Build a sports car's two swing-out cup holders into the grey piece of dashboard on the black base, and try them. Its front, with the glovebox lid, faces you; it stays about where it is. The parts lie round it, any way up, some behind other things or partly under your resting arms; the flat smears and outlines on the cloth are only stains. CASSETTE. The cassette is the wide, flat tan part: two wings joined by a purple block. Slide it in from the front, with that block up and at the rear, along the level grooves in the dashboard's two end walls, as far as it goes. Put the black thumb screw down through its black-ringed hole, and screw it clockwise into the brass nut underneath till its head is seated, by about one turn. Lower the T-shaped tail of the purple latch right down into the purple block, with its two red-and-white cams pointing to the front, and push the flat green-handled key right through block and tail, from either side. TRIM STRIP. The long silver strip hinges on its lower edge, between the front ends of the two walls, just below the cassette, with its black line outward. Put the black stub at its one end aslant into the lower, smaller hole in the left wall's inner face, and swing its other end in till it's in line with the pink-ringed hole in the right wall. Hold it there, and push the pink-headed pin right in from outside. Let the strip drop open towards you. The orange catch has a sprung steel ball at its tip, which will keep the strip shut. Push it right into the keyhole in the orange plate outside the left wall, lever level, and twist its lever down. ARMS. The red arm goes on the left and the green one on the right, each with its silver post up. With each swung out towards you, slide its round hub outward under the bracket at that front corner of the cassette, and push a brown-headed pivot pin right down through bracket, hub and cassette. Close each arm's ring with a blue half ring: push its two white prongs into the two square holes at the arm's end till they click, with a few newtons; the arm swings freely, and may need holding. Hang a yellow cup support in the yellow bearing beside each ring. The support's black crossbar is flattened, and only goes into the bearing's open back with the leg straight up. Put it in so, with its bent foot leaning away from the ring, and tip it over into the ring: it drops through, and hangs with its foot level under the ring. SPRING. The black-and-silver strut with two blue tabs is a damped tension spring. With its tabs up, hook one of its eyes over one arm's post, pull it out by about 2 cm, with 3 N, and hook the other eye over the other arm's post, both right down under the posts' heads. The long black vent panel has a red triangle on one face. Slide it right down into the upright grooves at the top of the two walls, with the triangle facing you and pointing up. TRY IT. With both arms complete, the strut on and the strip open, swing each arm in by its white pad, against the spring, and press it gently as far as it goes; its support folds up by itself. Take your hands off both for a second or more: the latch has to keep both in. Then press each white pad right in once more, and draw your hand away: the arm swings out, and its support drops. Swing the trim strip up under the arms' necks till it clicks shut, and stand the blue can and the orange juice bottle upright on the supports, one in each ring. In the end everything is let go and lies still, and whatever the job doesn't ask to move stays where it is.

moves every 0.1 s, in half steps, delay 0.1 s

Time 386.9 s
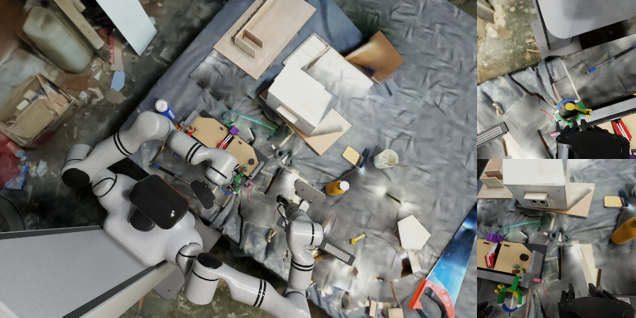C580 R545788261500595530586516451035e538729187 L491791277503600501444501583013e445709307

R555528463502514492500
R557528463502516492500
R556530462501516494500
R556530464503516493500
R556530462502516492500
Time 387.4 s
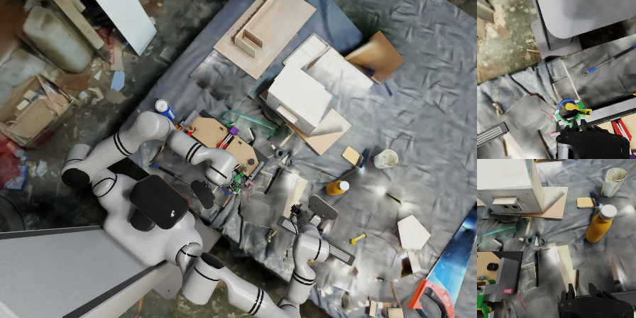C580 R559795251511594531580511441035e534732178 L491791277503600501444501583013e445709307

R553530464500516493500
R556530464503516493500
R556530464503514493500
R553530461501516494500
R553530464503516493500
